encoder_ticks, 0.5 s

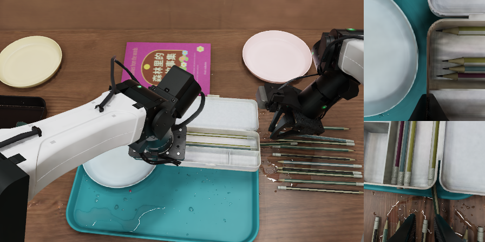R joints -2 124 94 -72 -30 -96, 365 -174 87, -17 51 -84, 99 6 -16, 18. L joints -35 103 71 -47 -8 -31, 314 63 91, 23 1 -97, -5 -100 -3, 2. Camera 1 -14 729, 52 5 -85, 4 -100 -4
2028,3454,3112,1228,1705,960,18,1652,3221,2852,1512,1955,1698,2

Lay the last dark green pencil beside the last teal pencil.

1977,3454,3071,1294,1660,841,18,1652,3221,2852,1512,1955,1698,0
